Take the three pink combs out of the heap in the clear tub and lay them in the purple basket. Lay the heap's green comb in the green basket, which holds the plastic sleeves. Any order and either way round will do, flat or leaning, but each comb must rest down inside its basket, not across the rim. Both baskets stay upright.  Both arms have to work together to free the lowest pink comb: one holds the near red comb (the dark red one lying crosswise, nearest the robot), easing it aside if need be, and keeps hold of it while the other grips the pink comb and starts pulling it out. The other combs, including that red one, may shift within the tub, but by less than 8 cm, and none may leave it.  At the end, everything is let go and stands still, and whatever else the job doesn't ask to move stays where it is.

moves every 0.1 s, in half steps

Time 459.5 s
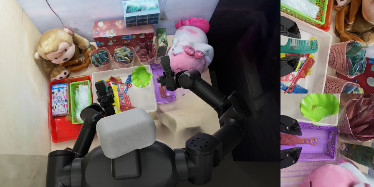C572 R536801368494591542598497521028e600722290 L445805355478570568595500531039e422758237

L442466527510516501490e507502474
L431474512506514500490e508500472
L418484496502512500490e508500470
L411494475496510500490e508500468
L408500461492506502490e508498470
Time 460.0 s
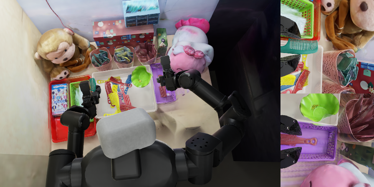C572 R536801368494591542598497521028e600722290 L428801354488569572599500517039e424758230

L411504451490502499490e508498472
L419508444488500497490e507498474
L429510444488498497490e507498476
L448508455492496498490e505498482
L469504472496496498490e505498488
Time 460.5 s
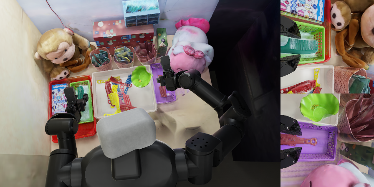C572 R536801368494591542598497521028e600722290 L411803342489575565599500516039e425757225

L487502487e502500496
L496500496
hold
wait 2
L500524504492500500490
L500548506484500499490
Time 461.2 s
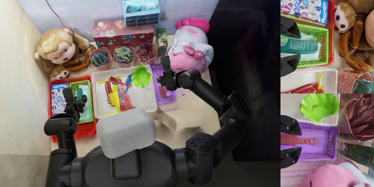C572 R536801368494591542598497521028e600722290 L410806341489578562599500517039e425757226

L501552510484500499490
L501544510488500499490e476498529
L500536506e469494510
L492530502
L498518500500500500514
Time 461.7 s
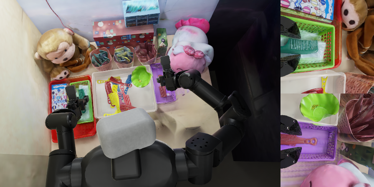C572 R536801368494591542598497521028e600722290 L410815343490582557598501517039e421757230

L502510496498500500508
L500502498500500500506e482496497
Le482496497
L494504498
hold
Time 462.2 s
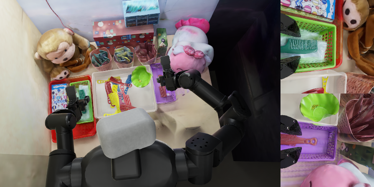C572 R536801368494591542598497521028e600722290 L410816343490582557598500518045e419756229

hold
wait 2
L500476498506504502500
L500452496512506503500
L502438494518508501500
L498436492518508501500e465480450
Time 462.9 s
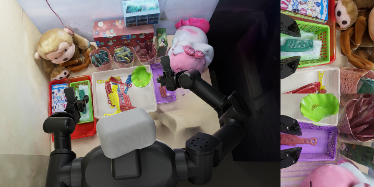C572 R536801368494591542598497521028e600722290 L411807342492576564599499513045e416755224

L496462492510504501500e472486470
L492486498
hold
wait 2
L500498504e498500502
L503498512502502498500e498500504
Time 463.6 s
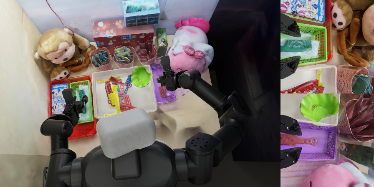C572 R536801368494591542598497521028e600722290 L411804342493574567599499512045e413754221

L509496525506504496500e500502508
L518496537510508495500e501502512
L524494545512510493500e503504516
L531492554515512491500e503504520
L537488560517514489500e503506524
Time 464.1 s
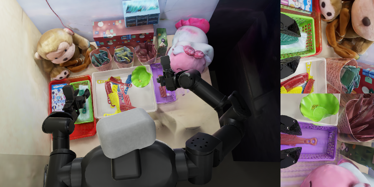C572 R536801368494591542598497521028e600722290 L414802351501568574600494505045e413754224

L545486563519518491500e504506528
L551482565521524491500e504506530
L561480563521528491500e506506534
L565478560520532495500e506506536
L577478552520536497500e506504538
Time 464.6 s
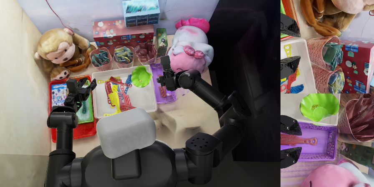C572 R536801368494591542598497521028e600722290 L429796368526551582597489477045e414755232

L586480543520540499500e506504538
L593484529518546501500e506502538
L597490513516550505500e506502540
L598496499514552507500e506500540
L601506481510556509500e506500538
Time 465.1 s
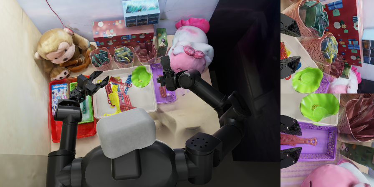C572 R536801368494591542598497521028e600722290 L453793371559541570577499436045e415756241

L596518467507558512500e506498538
L589526453505560514500e506498538
L579536440501560516500e506498536
L566542431499558518500e506496534
L550546425495556520500e504496532
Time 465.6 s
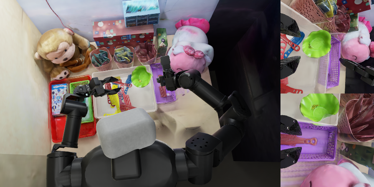C572 R536801368494591542598497521028e600722290 L472801356580551532533509406045e416755249

L536548422493552520500e504496528
L522546423493550520500e505496526
L510544426493546520500e505496524
L501538436493540518500e503496522
L495532444491532516500e503496518
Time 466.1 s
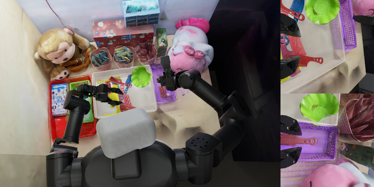C572 R536801368494591542598497521028e600722290 L475812337576565496491504400045e417754255

L492526454491526514500e503496514
L494518468495520510500e503498512
L499510482498512506500e504498508
L500504492e502500504
hold
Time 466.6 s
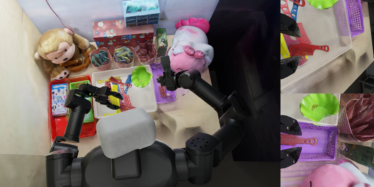C572 R536801368494591542598497521028e600722290 L473815331570570485479500402045e417753257

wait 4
L514518493
L525536485
L523538481498498500500
L515534483e486498495
L507528488e482494503
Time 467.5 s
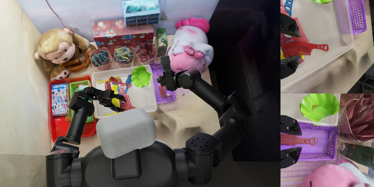C572 R536801368494591542598497521028e600722290 L478822329571569486480500402045e418754257

L494530492
L496516498
L498506500
hold
hold
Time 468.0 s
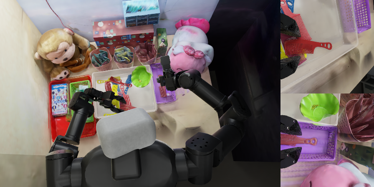C572 R536801368494591542598497521028e599722290 L477825328570570485480499402045e417753257

hold
hold
R468498494 L500500500500500500460
R435496486 L500500500500500500460
R393496476 L498500500500500500462
R383496474 L498500500500500500462
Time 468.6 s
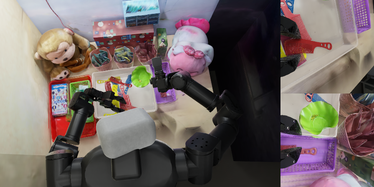C572 R523801365495591542598496520028e592727293 L478825328570570485480500402039e416753257

R375494471 L492488500500500500462
R377494473e413544517 L486474501
R377500473e407542513 L470476502501482490490e466498464
R379508471 L456486500501466482490e463502438
R388526468484502499500 L439502489497460484490
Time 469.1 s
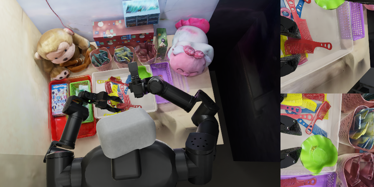C572 R495800360494591542598497520028e573736297 L473821329576565494491501400039e412753251

R392542462468502496500 L444500491497460484490
R406554469462504496500 L464500494499476490490
R413562471462504496500 L484502495498492498490
R441560483478504497500 L498496502
R458550496e443478513 L498496504
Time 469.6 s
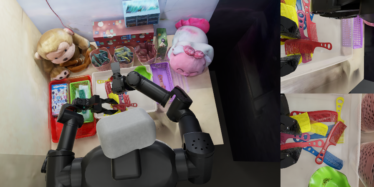C572 R471815351496599515598501518028e544733303 L466821327581559506508499400039e410754242

R482530501e477484511
R496508504
R500498504
hold
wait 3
R492518496504502494500
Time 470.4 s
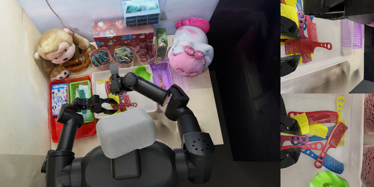C572 R470818351497599515598500518028e542731304 L466821328580559507508499400039e410754242

R486538493509506488500
R487544485504502492500
R497538490
R498518500
R494506504
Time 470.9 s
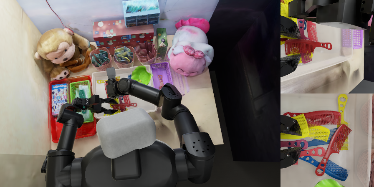C572 R466824350501598518599496515027e536730305 L466821328580559507508499400039e410754242

R496504500
R494502500
R506500496496498502500
R516498493492500506500
R522502497494500504500
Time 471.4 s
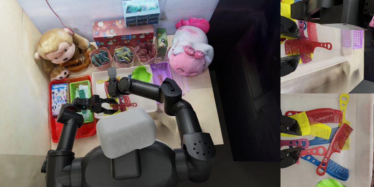C572 R468824349500599516599498515027e538725308 L466821328580559507508500400039e410754242

R512506497
R502508494
R502510496
R502508498
R502506498
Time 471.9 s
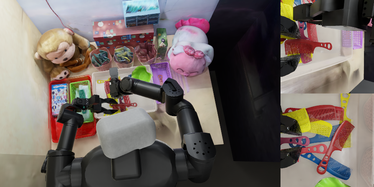C572 R469826349499599515599499516027e540726308 L466821328580559507508500400039e410754242

hold
hold
hold
hold
hold
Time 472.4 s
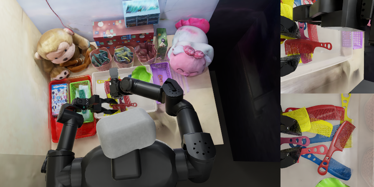C572 R469826348499599515599499516027e540726308 L466821328580559507508500400039e410754242

hold
hold
R500500500500500500472
R500498500500500500472
R500498500500500500477
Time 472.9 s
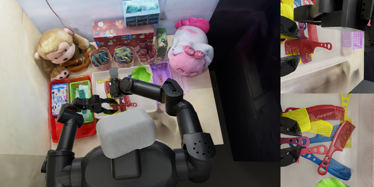C572 R469826348499599515599499516023e540726308 L466821328580559507508500400039e410754242

R500498500500500500477
R499492510500500500477
R499484522
R498482544504502506490
R497484558505502512490
R507488562507502512490
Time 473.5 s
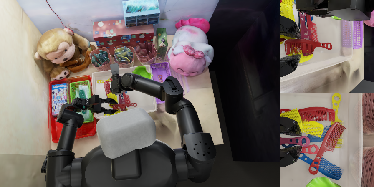C572 R468824356493598517599504516023e539723310 L466821328580559507509500400039e410754242

R508488567507502510490
R504492540504502506490
R501494518
R496496502
R498496502
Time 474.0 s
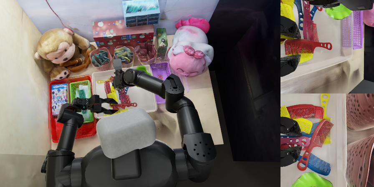C572 R469823362490598519599507516023e540722311 L466821328580559507509500400039e410754242

R498496502
hold
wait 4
R511482519
R522466535
R539432528
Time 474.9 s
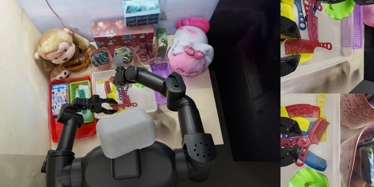C572 R472818366490598519599507515023e544719312 L466821328580559507508500400039e410754242

R548408505
R559410477
R570420462
R594454471
R607478488498500500490
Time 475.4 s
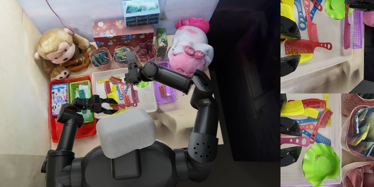C572 R492800361490598519599507515023e569716312 L466821328580559507508500400039e410754242

R617494514496504496490e573496478
R615498530494506494490e553494483
R614500540494508496490
R616500544496508496490
R616508546496508494490
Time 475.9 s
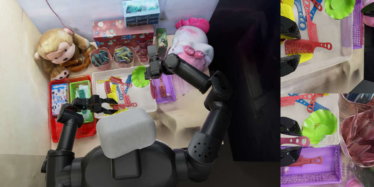C572 R520800369495599515599503510023e582713309 L466821328580559507508500400039e410754243

R614516546496508494490
R582558534496504496490 L522504501502518508490
R551594523 L542506504501538518490
R518600503e460540500 L551502511503542518490
R510588495e460540498 L547504511503538516490
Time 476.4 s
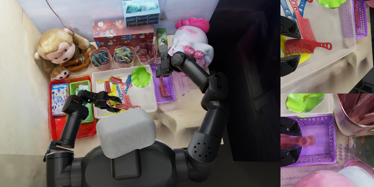C572 R536814376498599514600500508023e579714310 L472822329574567492489500401039e412753252

R496562494 L528518502499520510490
R500544496 L516522501500506502490
R502524498500502498514 L504520496498502500514
R500512496500500498512 L504506498500502500509
R500506496500500500510 L504500500500500500507
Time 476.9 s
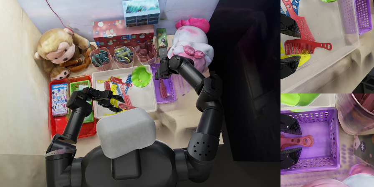C572 R535824376498599514600501507032e574718310 L475825329570570486480500402046e414752259

R498504498 L502500496
R500504496 L502502496
L502502496
L502502496
L502502496
L502502496
L502502496
L502502496
hold
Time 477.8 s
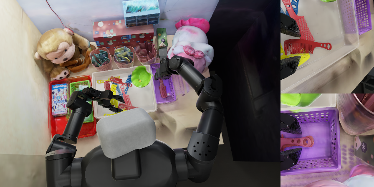C572 R535824376498599514600501507033e575718309 L475825329570570486480500402046e414752258

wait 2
R500470494 L500476502
R501440488 L500450506
R497412488 L495428512
R495400486 L493420514
R494412492 L493432512
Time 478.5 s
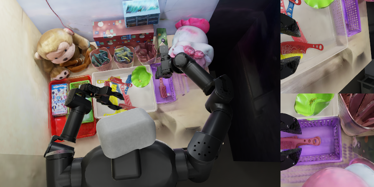C572 R535807372499599513600501507033e584715307 L475811330570570485480499402046e412752256

R496432494 L495446510e474490503
R498464496e508500494 L496474504e478490503
R498486502e498506498 L494492502
hold
hold
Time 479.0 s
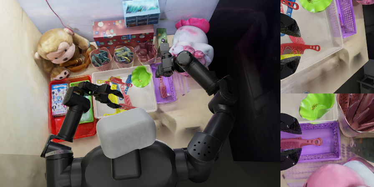C572 R535801371498599514600501507033e587714306 L475806331570570486480500402046e409751257

hold
hold
hold
hold
hold
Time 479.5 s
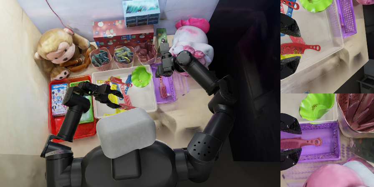C572 R535801371498599514600501507033e587714306 L475806331570570486480499402046e409751257

hold
hold
hold
hold
hold
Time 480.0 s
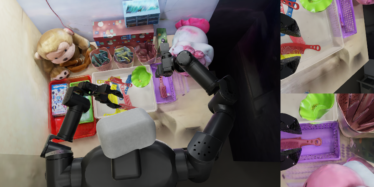C572 R535801371498599514600501507033e587714306 L475806331570570485480499402046e409751257

done
